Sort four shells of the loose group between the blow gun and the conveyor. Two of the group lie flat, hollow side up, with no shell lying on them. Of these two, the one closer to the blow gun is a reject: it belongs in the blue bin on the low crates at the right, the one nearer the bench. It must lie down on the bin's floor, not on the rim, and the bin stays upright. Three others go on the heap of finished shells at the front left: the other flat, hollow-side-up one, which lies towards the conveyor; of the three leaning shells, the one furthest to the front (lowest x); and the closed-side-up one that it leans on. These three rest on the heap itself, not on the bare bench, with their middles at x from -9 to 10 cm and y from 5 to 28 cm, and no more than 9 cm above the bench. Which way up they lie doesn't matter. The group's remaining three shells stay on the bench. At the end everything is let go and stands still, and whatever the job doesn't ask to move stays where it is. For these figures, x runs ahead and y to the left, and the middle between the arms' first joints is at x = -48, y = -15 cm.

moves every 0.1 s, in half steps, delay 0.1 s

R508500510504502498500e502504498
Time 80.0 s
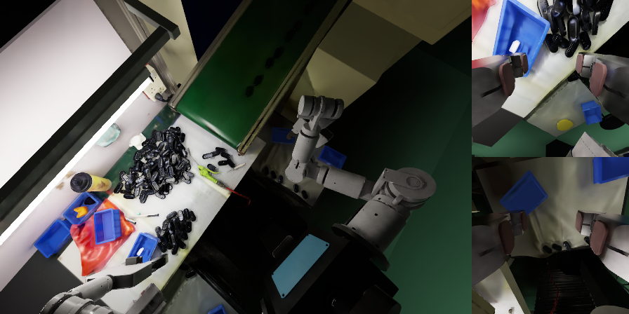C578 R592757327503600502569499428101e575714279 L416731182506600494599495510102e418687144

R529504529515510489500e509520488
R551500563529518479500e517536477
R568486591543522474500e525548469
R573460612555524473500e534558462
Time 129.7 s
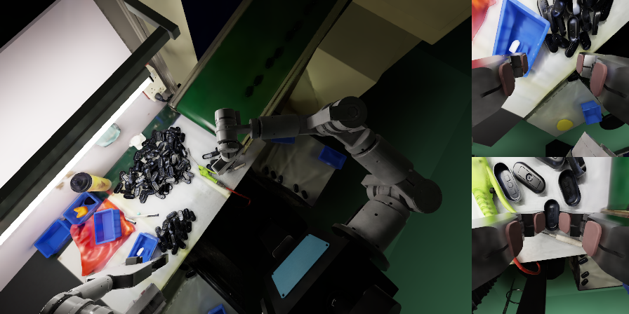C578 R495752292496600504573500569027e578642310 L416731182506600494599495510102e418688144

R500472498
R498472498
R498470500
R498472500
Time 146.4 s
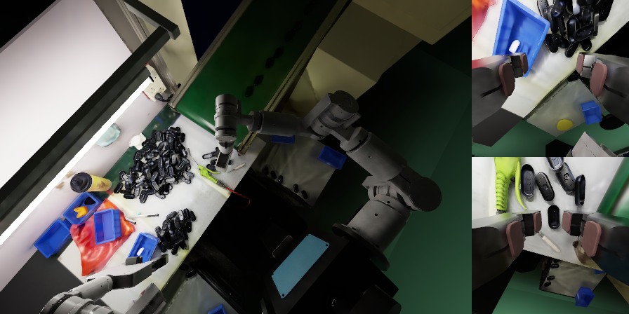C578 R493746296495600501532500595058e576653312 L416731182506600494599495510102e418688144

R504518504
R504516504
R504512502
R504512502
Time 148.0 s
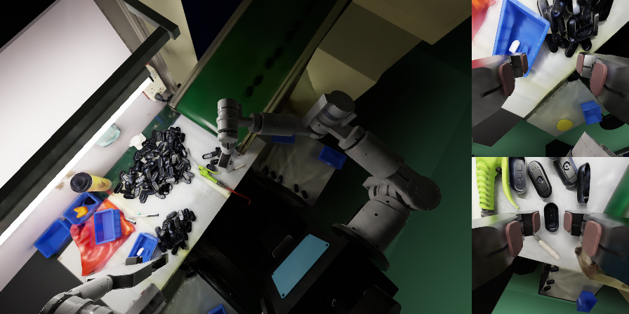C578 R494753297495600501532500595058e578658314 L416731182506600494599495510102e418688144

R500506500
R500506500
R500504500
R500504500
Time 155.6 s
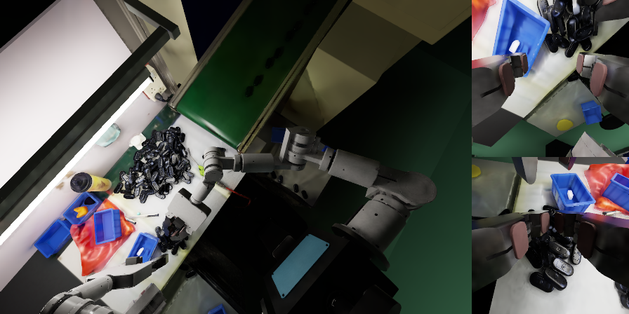C578 R432737205450565442421494561030e564682288 L416731182506600494599495510102e418688144

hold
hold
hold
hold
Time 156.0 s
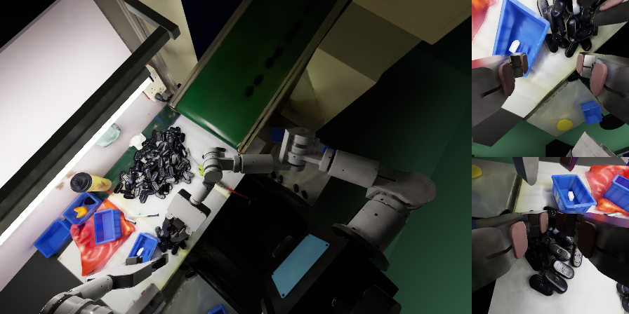C578 R432737205450565442421494561030e564683287 L416731182506600494599495510102e418688144

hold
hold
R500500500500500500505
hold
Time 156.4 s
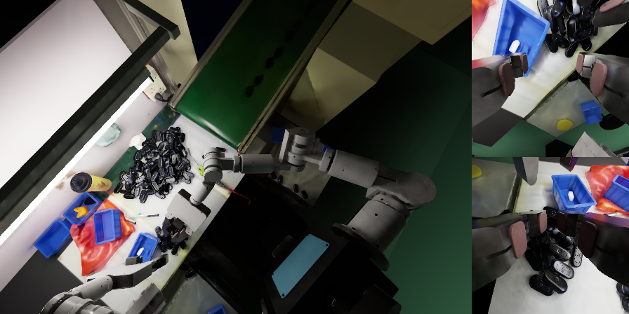C578 R432737205450565442421494561030e564683287 L416731182506600494599495510102e418688144

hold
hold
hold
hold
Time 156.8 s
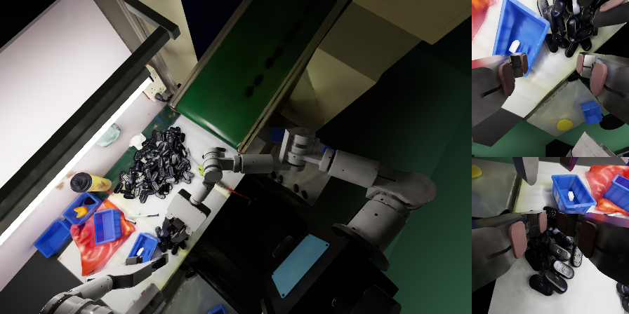C578 R432737205450565442421494561028e564683287 L416731182506600494599495510102e418688144

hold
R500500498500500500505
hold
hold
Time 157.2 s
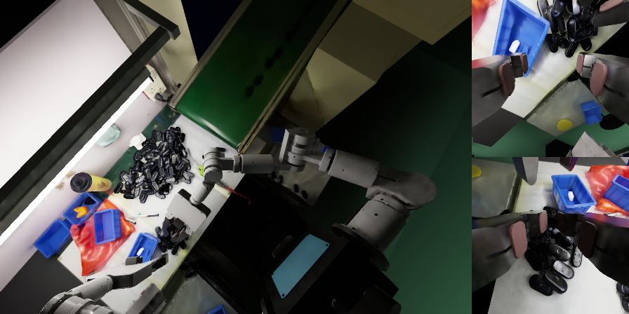C578 R432737205450565442421494561023e564683287 L416731182506600494599495510102e418688144

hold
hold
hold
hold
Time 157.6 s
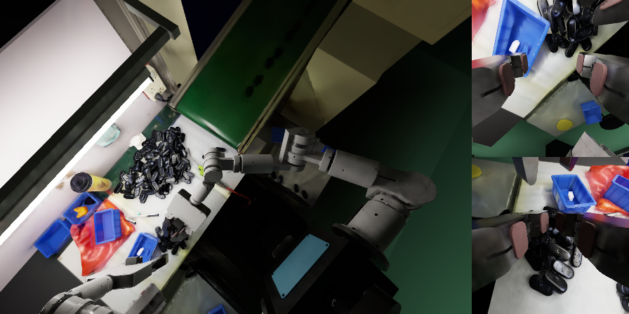C578 R432737205450565442421494561024e564683287 L416731182506600494599495510102e418688144

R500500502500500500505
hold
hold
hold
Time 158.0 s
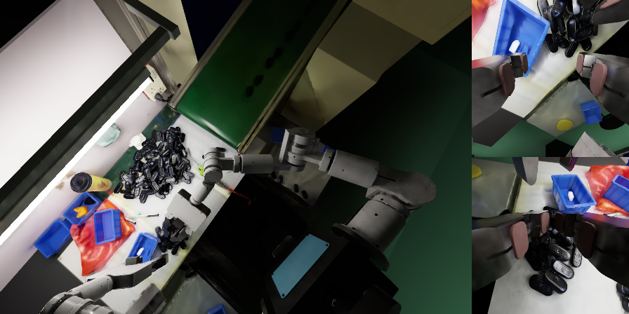C578 R432737205450565442421494561024e564683287 L416731182506600494599495510102e418688144

hold
hold
hold
R500500498500500500505
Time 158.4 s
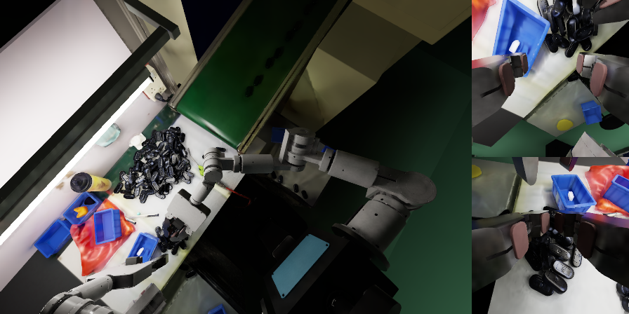C578 R432737205450565442421494561029e564683287 L416731182506600494599495510102e418688144

hold
hold
hold
hold
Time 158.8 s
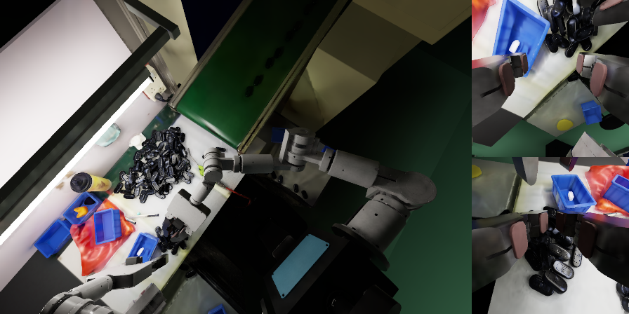C578 R432737205450565442421494561030e564683287 L416731182506600494599495510102e418688144

hold
hold
R500500500500500500505
hold
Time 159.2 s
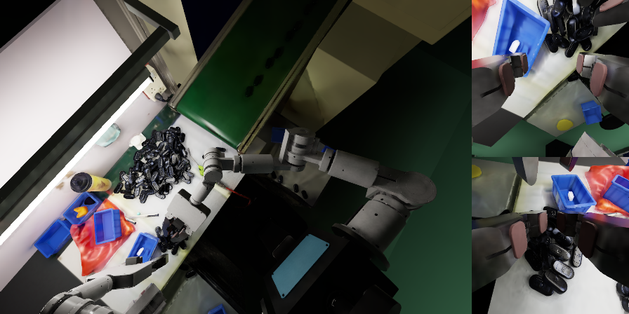C578 R432737205450565442421494561030e564683287 L416731182506600494599495510102e418688144

hold
hold
hold
hold
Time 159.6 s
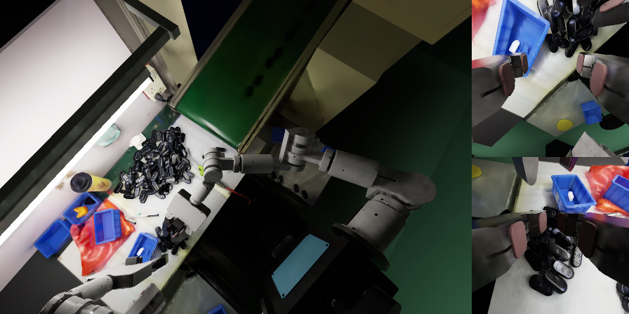C578 R432737205450565442421494561029e564683287 L416731182506600494599495510102e418688144

hold
hold
hold
hold
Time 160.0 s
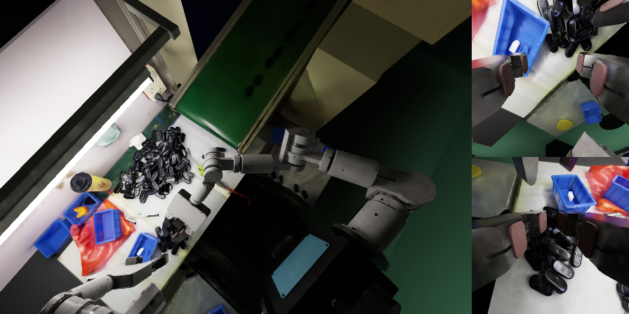C578 R432737205450565442421494561027e564683287 L416731182506600494599495510102e418688144

hold
R500500500500500500505
hold
hold
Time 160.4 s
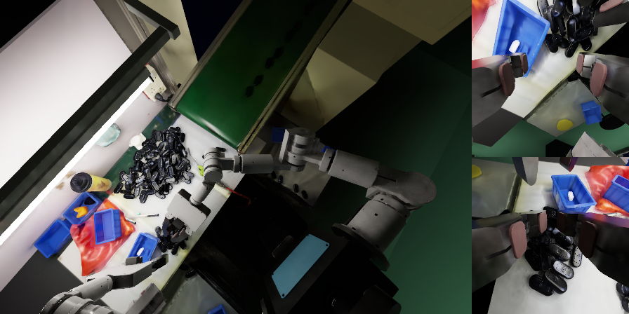C578 R432737205450565442421494561027e564683287 L416731182506600494599495510102e418688144

R504490506500500500540
R510480510500500500540
R511476513500500500540
R511476513500500500536
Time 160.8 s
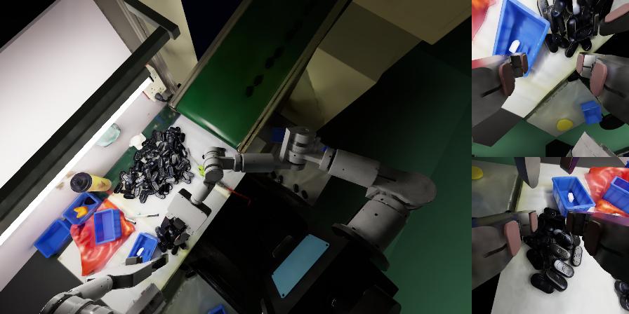C578 R433734206450565442421494561083e565682289 L416731182506600494599495510102e418688144

R509478512500500500518
R509478512
R511476513
R509478512
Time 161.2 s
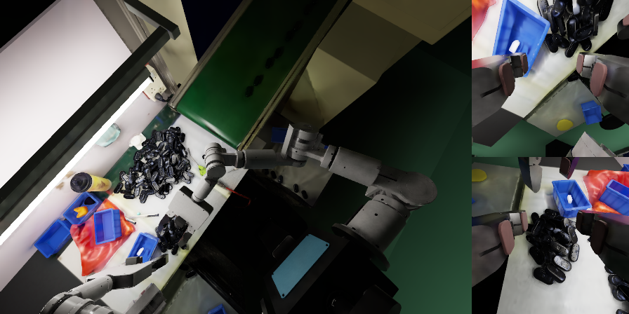C578 R436730208451565442421495561101e566681292 L416731182506600494599495510102e418688144

R504488506
hold
hold
hold
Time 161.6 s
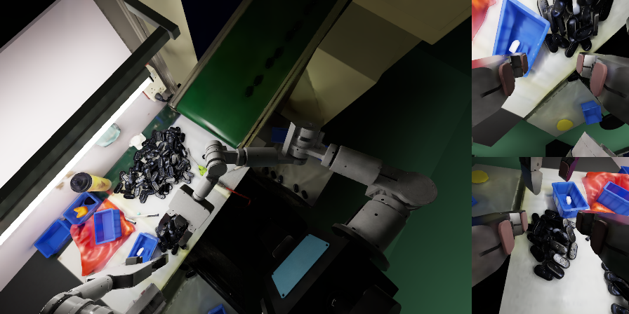C578 R436728209450565442421494561101e566680294 L416731182506600494599495510102e418688144

R502502502e502502502
R510504508500504494500e502496506
R517508517501508488500e502488508
R525508525503510486500e503482512
R534512538503514480500e503476516
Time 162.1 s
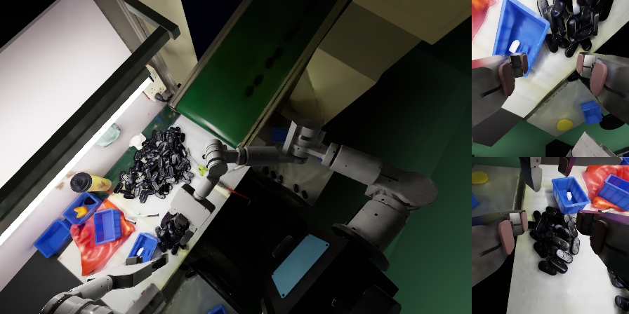C578 R439729211452567444424499564101e566678295 L416731182506600494599495510102e418688144

R538514546505518476500e503470516
R543514556507520474500e505466516
R549512566507524474500e507464520
R552512577509530472500e509462522
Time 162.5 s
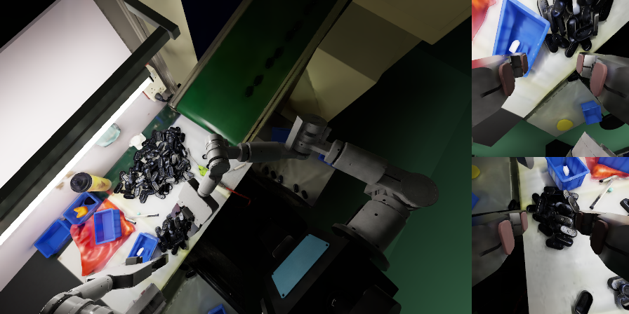C578 R449732223459579454437512577101e567671299 L416731182506600494599495510102e418688144

R554510583511534473500e509458520
R556504589511538475500e511456521
R558500595513540477500e513456521
R555496599515540479500e513454519
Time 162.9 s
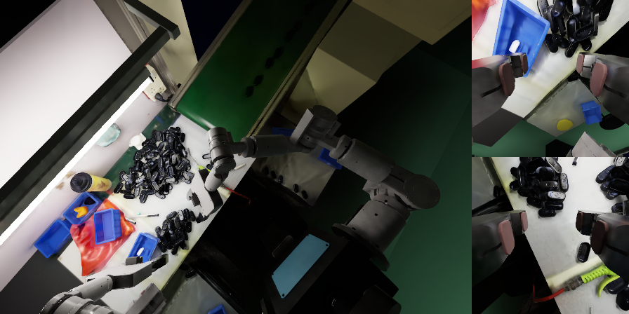C578 R460734239465589470461515591101e569664303 L416731182506600494599495510102e418688144

R553490599515540481500e513456515
R553488597513542485500e513460515
R550484590513540487500e515462517
R544484580513536489500e512466509
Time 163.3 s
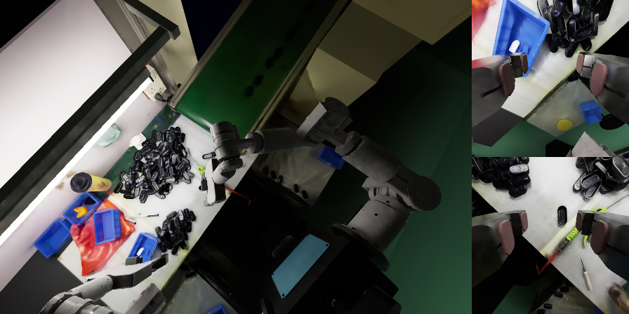C578 R473732262473596491496508600101e572654306 L416731182506600494599495510102e418688144

R539482570510532492500e512470509
R531484556508524496500e512478511
R524486543508518496500e508484506
R513492525504512498500e502490500
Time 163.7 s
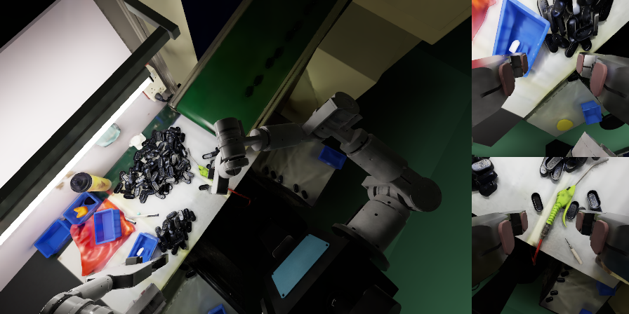C578 R480729274476597503517501599101e574649308 L416731182506600494599495510102e418688144

R504496508e502496502
hold
hold
hold
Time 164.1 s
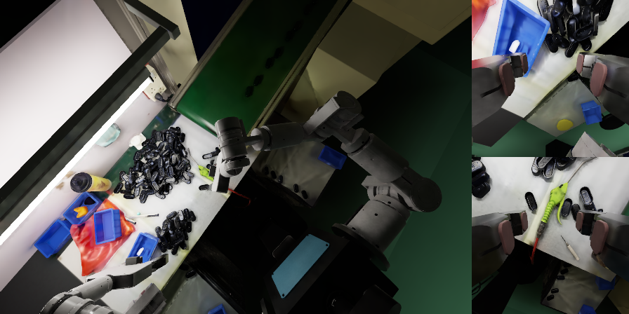C578 R481728275477597504519501598101e574649308 L416731182506600494599495510102e418688144

hold
R494506496500496500500e496502494
R477518483500488500500e487508483
R458532466500480500500e474516467
R446548451498474500500e466522454
R443558445498470500500e465526446
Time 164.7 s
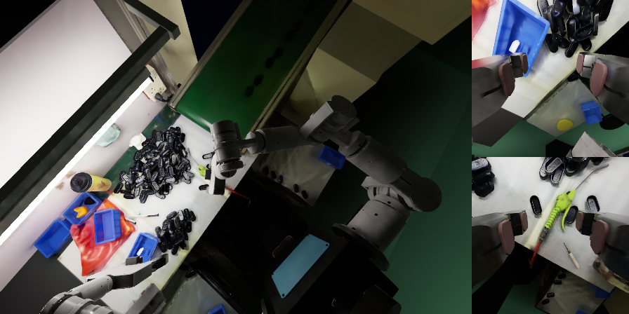C578 R473734270476597500505501600101e570651302 L416731182506600494599495510102e418688144

R446560447500470498500e465526442
R456558452500472498500e469524444
R466548458500478500500e478520459
R483530473500488500500e487512475
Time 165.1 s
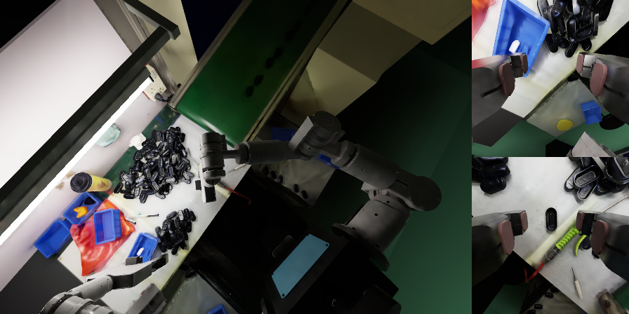C578 R463745261477597496485500599101e565655293 L416731182506600494599495510102e418688144

R495512488e496504490
hold
hold
hold
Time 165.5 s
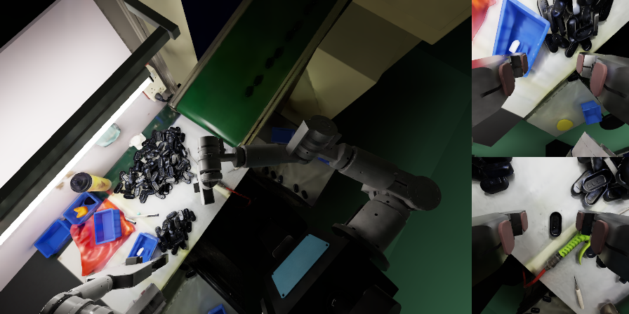C578 R462747259477597495483501599101e564657291 L416731182506600494599495510102e418688144

hold
R498506504500498500460
R498510508500498500460
R500510508500500500493
R500510508500500500489
R500510508
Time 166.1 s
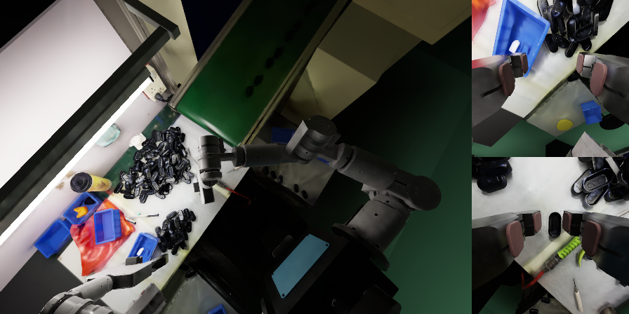C578 R462749260477597495482501598046e564658291 L416731182506600494599495510102e418688144

R500508506
R500508504
R500508500
R500508500
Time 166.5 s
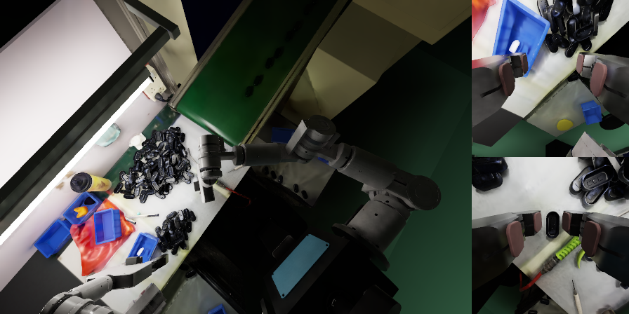C578 R462751261477597495482501598047e564658292 L416731182506600494599495510102e418688144

R500506500
R500506500
R500506500
R500506500
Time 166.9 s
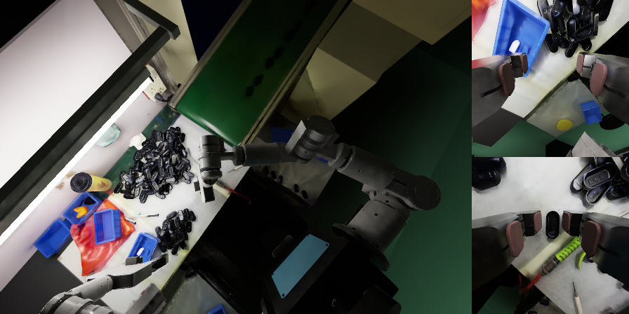C578 R462752261477597495482501598048e564659292 L416731182506600494599495510102e418688144

R500504500
R500504500
R500504500
R500504500
